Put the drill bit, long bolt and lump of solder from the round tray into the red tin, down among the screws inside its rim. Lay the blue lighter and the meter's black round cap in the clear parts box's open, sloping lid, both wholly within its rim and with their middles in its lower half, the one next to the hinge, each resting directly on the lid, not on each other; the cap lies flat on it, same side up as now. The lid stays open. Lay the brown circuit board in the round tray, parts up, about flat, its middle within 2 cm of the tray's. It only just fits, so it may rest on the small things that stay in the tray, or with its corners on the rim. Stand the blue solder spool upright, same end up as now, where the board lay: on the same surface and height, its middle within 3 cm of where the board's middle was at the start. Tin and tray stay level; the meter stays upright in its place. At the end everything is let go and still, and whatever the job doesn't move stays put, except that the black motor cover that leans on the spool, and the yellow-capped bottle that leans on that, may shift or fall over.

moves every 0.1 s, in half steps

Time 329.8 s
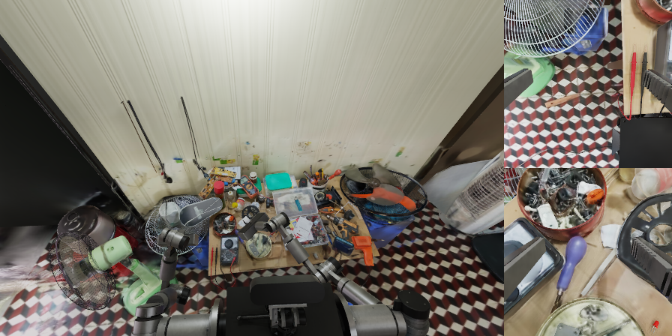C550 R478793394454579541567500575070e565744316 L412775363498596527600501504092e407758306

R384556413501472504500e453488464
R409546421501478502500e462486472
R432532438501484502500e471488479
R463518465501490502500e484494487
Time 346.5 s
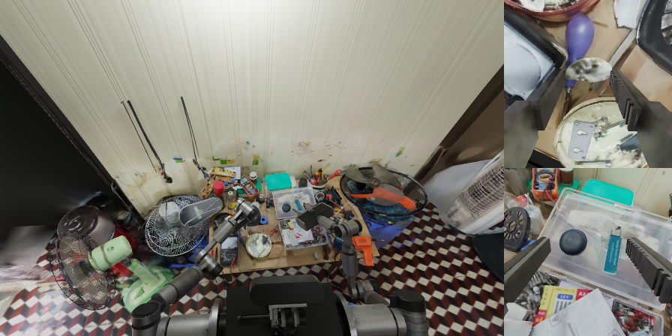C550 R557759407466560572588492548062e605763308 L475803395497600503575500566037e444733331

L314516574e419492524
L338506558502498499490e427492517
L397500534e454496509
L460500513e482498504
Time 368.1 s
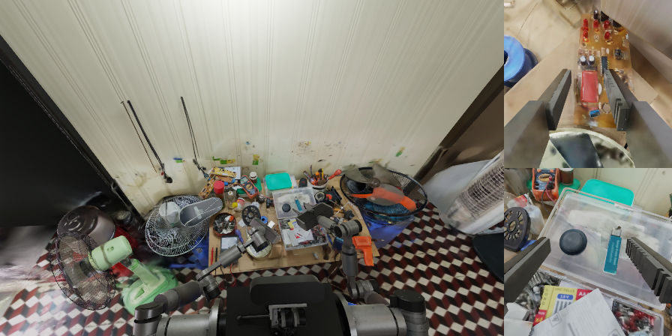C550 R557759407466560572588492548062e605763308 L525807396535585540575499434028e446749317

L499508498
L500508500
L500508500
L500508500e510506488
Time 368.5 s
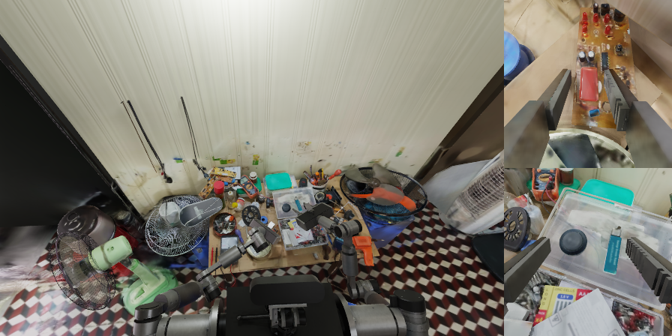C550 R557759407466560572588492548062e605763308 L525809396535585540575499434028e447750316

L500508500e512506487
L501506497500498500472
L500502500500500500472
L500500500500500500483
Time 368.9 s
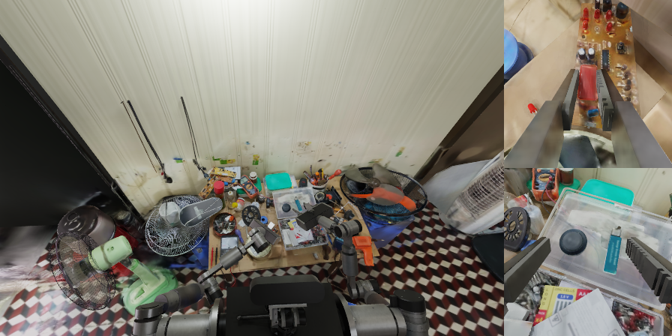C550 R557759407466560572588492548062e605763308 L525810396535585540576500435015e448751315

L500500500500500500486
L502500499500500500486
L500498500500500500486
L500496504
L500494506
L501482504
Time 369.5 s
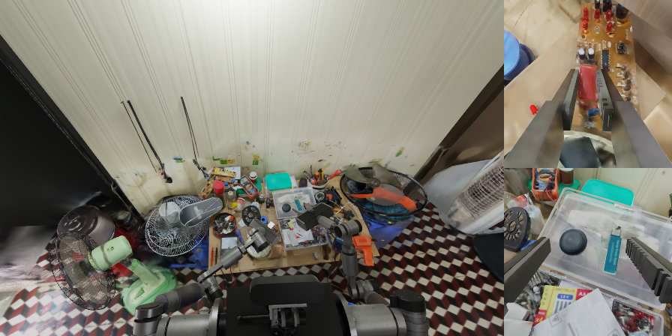C550 R557759407466560572588492548062e605763308 L525809396535585540576499435015e448750315

L501470502
L497480499
L497494497
L497496497
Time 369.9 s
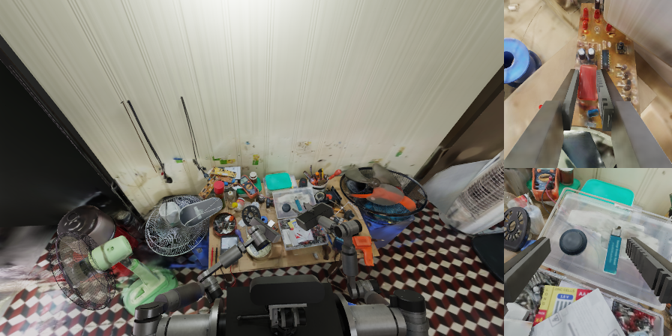C550 R557759407466560572588492548062e605763308 L525805396535585540576499435015e448750316

L497498497
L497498497
L497498497
L497498497
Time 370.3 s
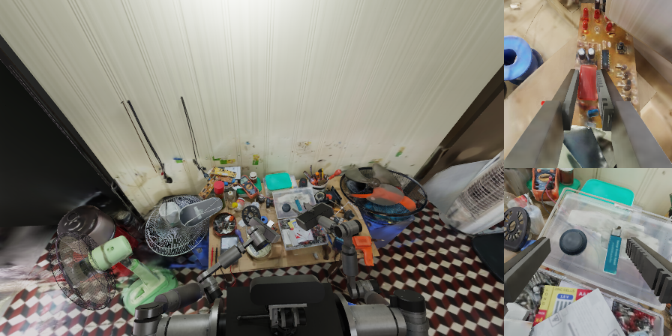C550 R557759407466560572588492548062e605763308 L524804396535585540576499435015e447750315

L497498497
L495498498
L495498498
L497498497e505506492
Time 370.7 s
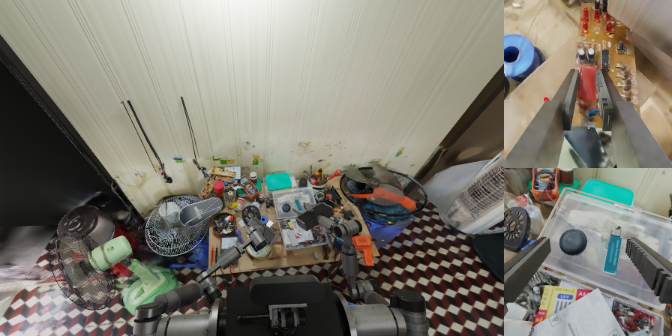C550 R557759407466560572588492548062e605763308 L523804395535585540576500435015e447751315

Le505506492
L497498497
L497498497
hold
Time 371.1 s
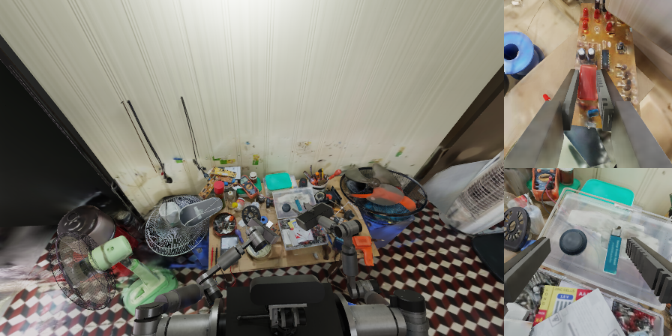C550 R557759407466560572588492548062e605763308 L522804394535585540576499435015e447752314

hold
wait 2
L492500496e494506496
L474502488e478518487
L452508473e460532474
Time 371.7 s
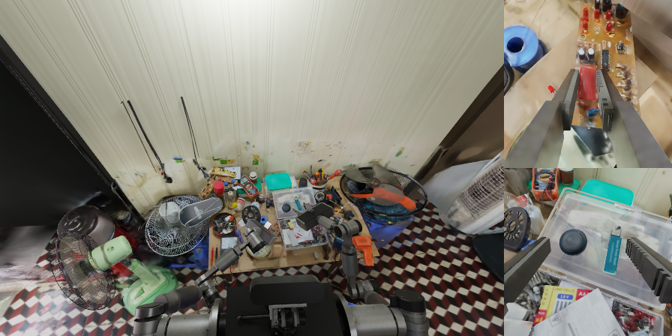C550 R557759407466560572588492548062e605763308 L519804393536584540576499435015e443754311

L434508461e445540461
L424508450500498500490e436542454
L423506443e434538450
L430502443e441530451
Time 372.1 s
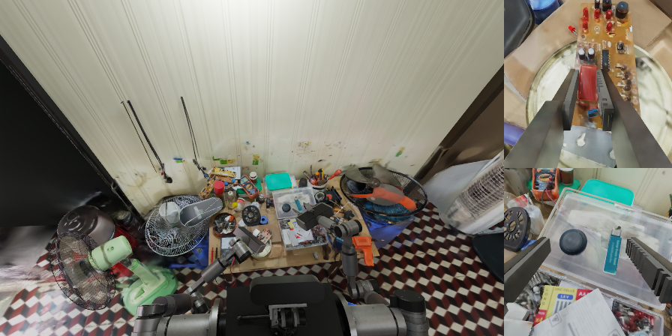C550 R557759407466560572588492548062e605763308 L503804382535584540576499435015e431762303

L444500453e453522460
L465500470501502502490e472512476
L487502488e488504492
hold
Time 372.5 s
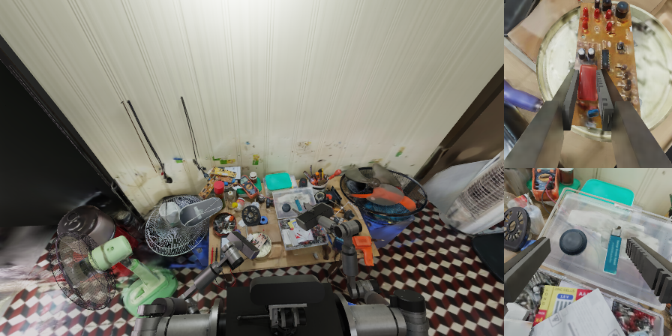C550 R557759407466560572588492548062e605763308 L497804377535585540576500434015e425765298

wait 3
L500502500
L502504499
L502504499
L500504500
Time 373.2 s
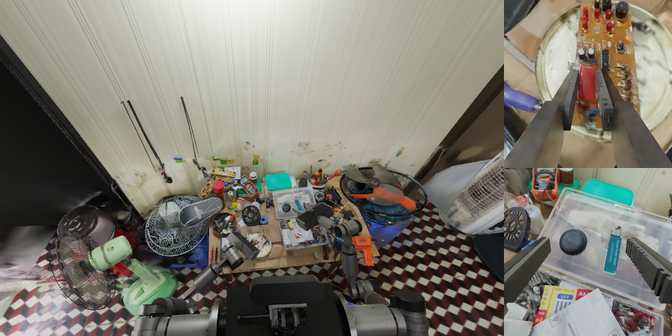C550 R557759407466560572588492548062e605763308 L497805377535584540575500434015e425765297

L500504500
L499506498
L499506498e511504489
L500504500e513504489
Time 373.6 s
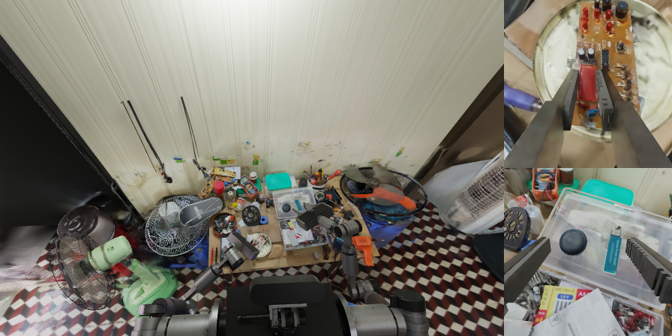C550 R557759407466560572588492548062e605763308 L497806376535585540575500434015e426766296

L502504499
L500504500
L500506500
L500506500
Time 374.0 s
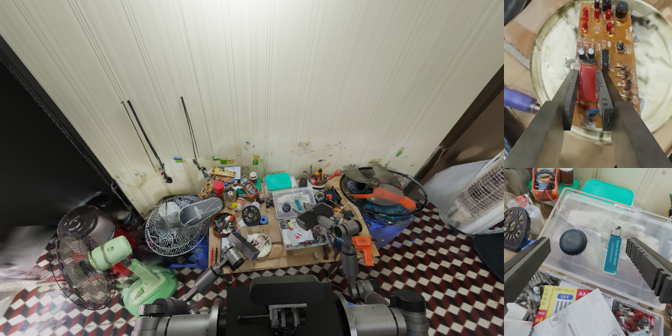C550 R557759407466560572588492548062e605763308 L497807376535585540575500434015e426766295

L500504500
L500504500
L500506500
L500506500
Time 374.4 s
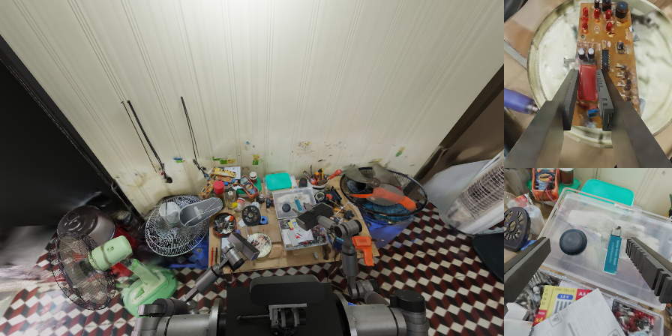C550 R557759407466560572588492548062e605763308 L497808376535584540575500434015e427766295

L500504500
L500504500
L500506500
L500500500
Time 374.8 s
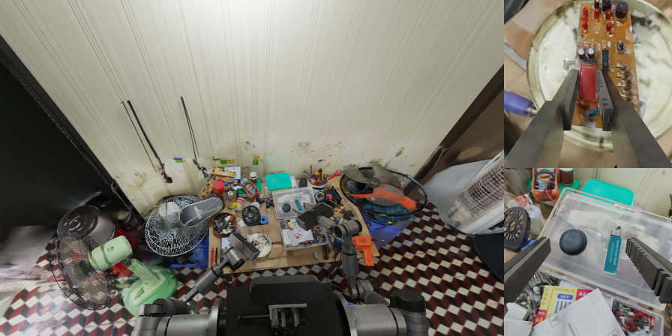C550 R557759407466560572588492548062e605763308 L498808377536584541575500434015e426766295

L500500500
hold
hold
L500502500500500500514
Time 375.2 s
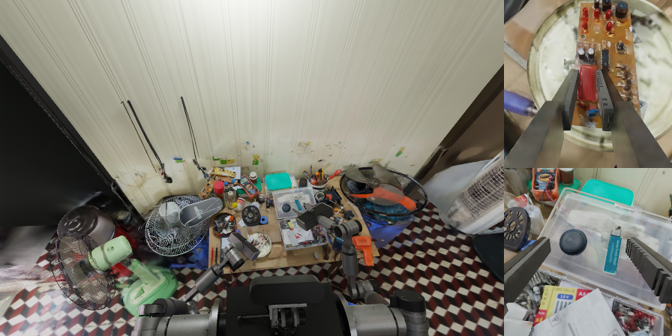C550 R557759407466560572588492548062e605763308 L498808377535584541575500434017e427766295

L500502500500500500513
L500500500500500500507
hold
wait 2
L499476498
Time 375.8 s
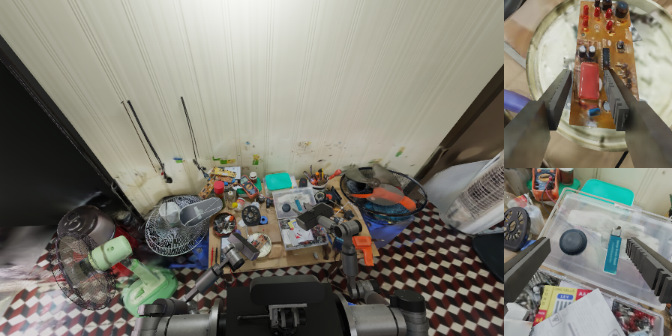C550 R557759407466560572588492548062e605763308 L497808376535585540575500434027e427766295

L496452495
L497456503500500500473
L502468510500500500473
L502470512500500500484
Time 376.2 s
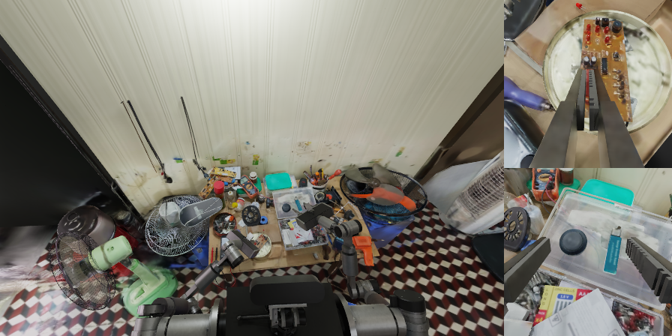C550 R557759407466560572588492548062e605763308 L497800377535585540575500434001e428764298

L502470510
L502470510
L500470513
L501482508
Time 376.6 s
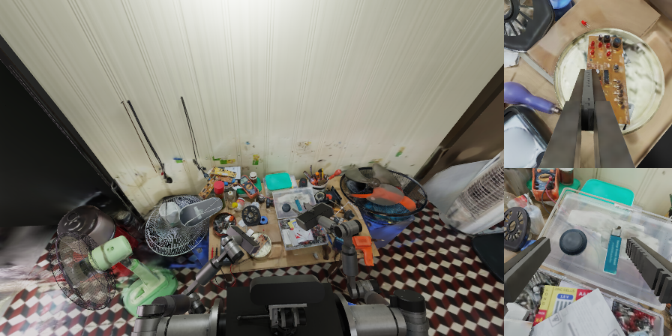C550 R557759407466560572588492548062e605763308 L497794379535585540575500434000e429763302

L501494502
hold
hold
L504502505e501500502
L514508516502502499500e504494509
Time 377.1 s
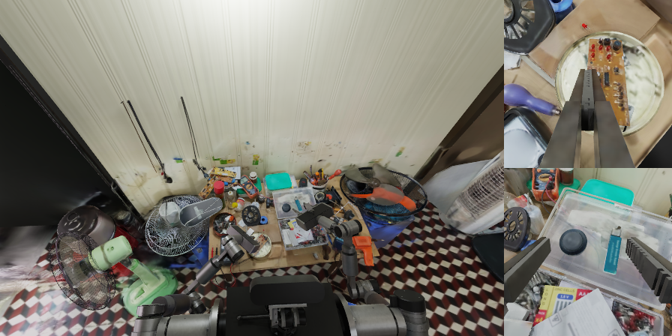C550 R557759407466560572588492548062e605763308 L497794380535585540575500434000e430762304

L526514531502506499500e508488521
L536520544502508499500e512480532
L542524555502508499500e515474539
L542526561502508499500e517470545
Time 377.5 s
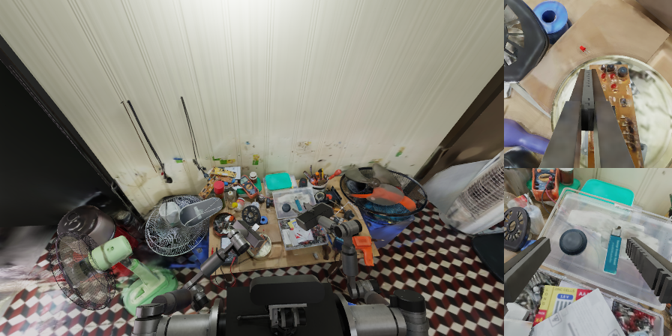C550 R557759407466560572588492548062e605763308 L505799390537584539571501430000e432758310

L540528566501506497500e519466546
L535526570503506497500e519462546
L530524570503504497500e519460546
L521522569e519458544
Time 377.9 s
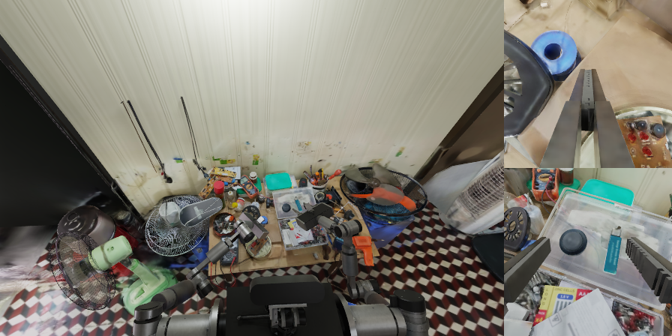C550 R557759407466560572588492548062e605763308 L512806405540583539569500427000e436750320

L515516563503500497500e518460538
L510512554504498494500e513466529
L503510544e511470524
L500504534e511474519
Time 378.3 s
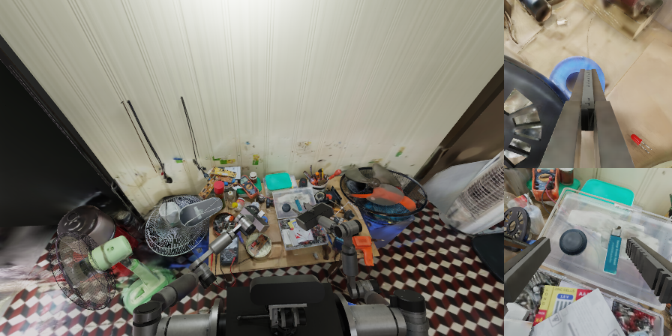C550 R557759407466560572588492548062e605763308 L513809415542581540569500428000e439743326

L500500522e506486511
L501498508e499496503
hold
hold
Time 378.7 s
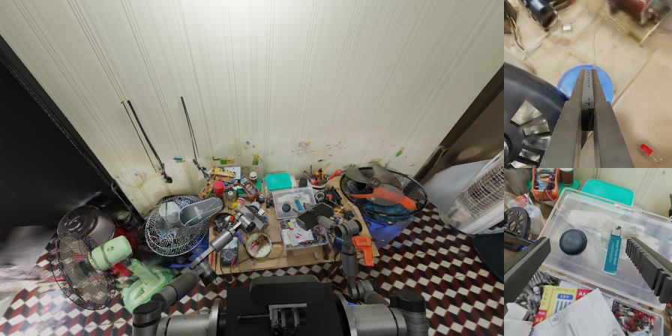C550 R557759407466560572588492548062e605763308 L513809417542581541569500428000e440741327

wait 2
L500502500502498499500
L497502499
L495504498
L496504500
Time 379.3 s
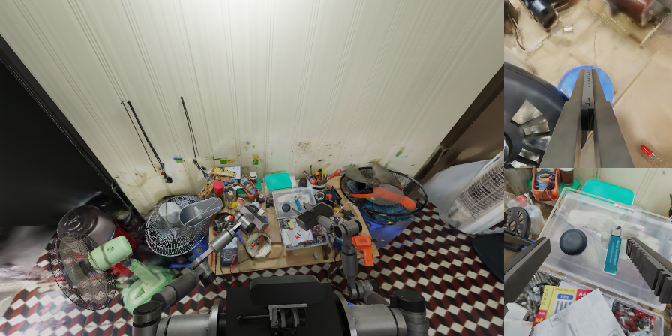C550 R557759407466560572588492548062e605763308 L513809417542581541570500429000e440741327

L497504499
L497504499
L497504499
hold
